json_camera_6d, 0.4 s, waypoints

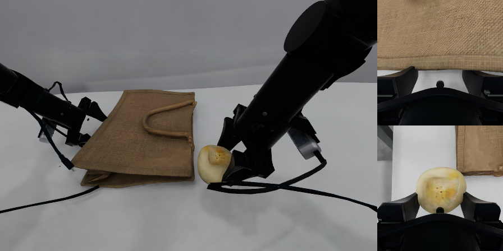R 67 65 335, -41 72 56, 1 -61 79, 62. L -260 18 566, 51 45 74, 1 85 -53, 76. Camera 393, -5 -77 -63
{"right": {"position": [0.067, 0.065, 0.335], "rotation": [-0.913, -0.326, -0.245, 0.008, -0.614, 0.789], "gripper": 0.062}, "left": {"position": [-0.260, 0.018, 0.566], "rotation": [0.862, -0.276, -0.425, 0.012, 0.850, -0.527], "gripper": 0.076}}

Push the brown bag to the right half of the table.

{"right": {"position": [0.058, 0.070, 0.330], "rotation": [-0.909, -0.336, -0.246, 0.019, -0.624, 0.782], "gripper": 0.055}, "left": {"position": [-0.191, 0.011, 0.562], "rotation": [0.857, -0.293, -0.425, 0.030, 0.850, -0.526], "gripper": 0.075}}
